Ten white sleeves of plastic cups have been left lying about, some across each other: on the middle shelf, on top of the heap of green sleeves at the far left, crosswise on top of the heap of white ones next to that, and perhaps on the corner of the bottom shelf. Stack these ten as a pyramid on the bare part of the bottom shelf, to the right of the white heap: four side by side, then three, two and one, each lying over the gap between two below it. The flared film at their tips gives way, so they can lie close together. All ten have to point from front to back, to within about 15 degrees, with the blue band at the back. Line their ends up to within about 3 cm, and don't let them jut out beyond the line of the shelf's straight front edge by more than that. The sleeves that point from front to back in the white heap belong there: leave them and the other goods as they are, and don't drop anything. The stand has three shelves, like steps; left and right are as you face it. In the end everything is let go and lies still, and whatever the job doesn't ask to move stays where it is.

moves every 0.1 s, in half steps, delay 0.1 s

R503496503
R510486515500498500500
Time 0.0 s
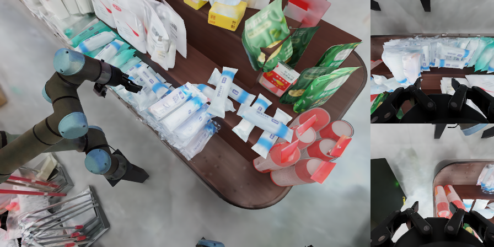C568 R597669205534589531431501573088 L436669367533587536428499569087

R523470530500496503500
R536456551501492504500
R548448572500490506500
R555444598500488506500
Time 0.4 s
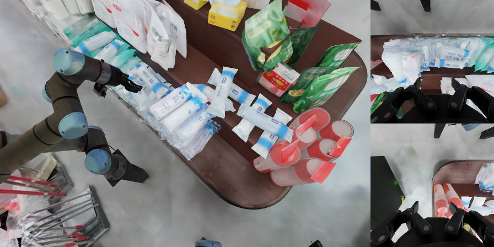C568 R602662213531589533428499570088 L436669367533587536428499569087

R561442624500486506500
R563448654500484506500
R561458685500482506500
R550474718498482507500
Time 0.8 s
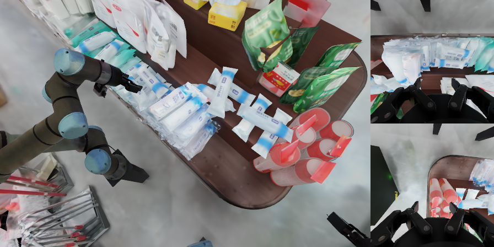C568 R613652239524590535422497563088 L436669367533587536428499569087

R531490745498482507500
R503510771498482507500
R472532787498482507500
R436552800498480504500
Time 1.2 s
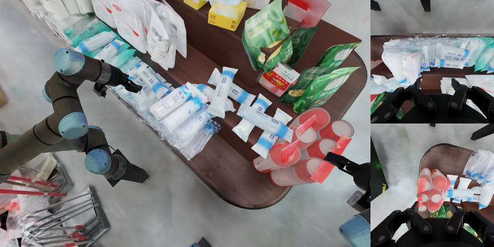C568 R615653285516592536416494554088 L436669367533587536428499569087

R448540695500488503500
R424552688498488501500
R394566702498488504500
R399560684498488501500
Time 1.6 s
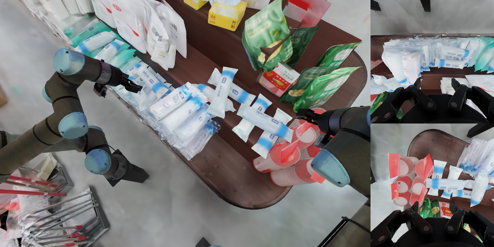C568 R601662325512592537411493546088 L436669367533587536428499569087

R385570664500490503500
R362578665498490501500
R374570648498490501500
R373570622498490501500
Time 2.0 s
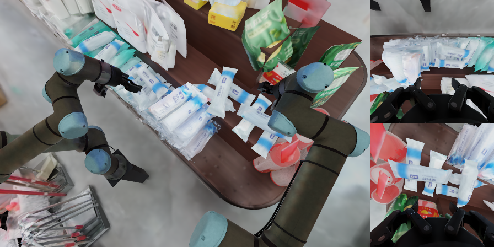C568 R581673352508592537409492541088 L436669367533587536428499569087

R362576613498490501500
R316594642500488503500
R343584606498492501500
R378566573500494500500
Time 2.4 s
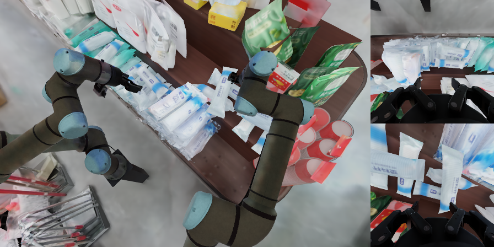C568 R552689375505593537407491534088 L436669367533587536428499569087

R424542541
R467520517
R491506505
hold
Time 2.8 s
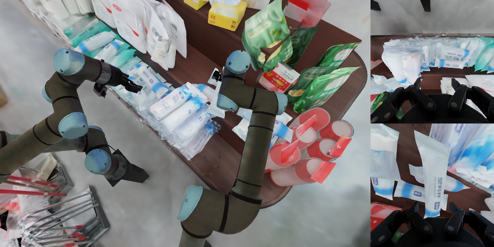C568 R543694380505593537406492533088 L436669367533587536428499569087

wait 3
R496512501497500503500
R492524499494498502500
R489532499491498502500
R492532497493498501500
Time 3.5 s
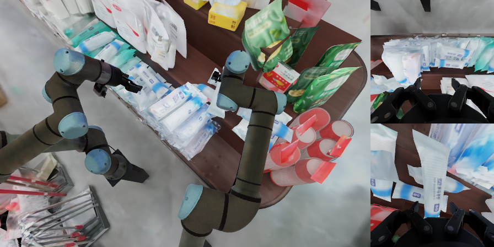C568 R541697380504594535406491533088 L436669367533587536428499569087

R497534500493500501500
R499534498493500501500
R500530500494500500500
R499532498494500500500
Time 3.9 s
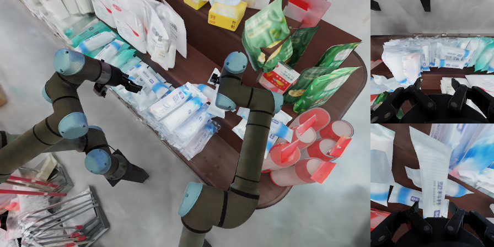C568 R541702380503595531406493533088 L436669367533587536428499569087

R500528500494500500500
R500522500
R500520500496500501500
R500514500498500501460
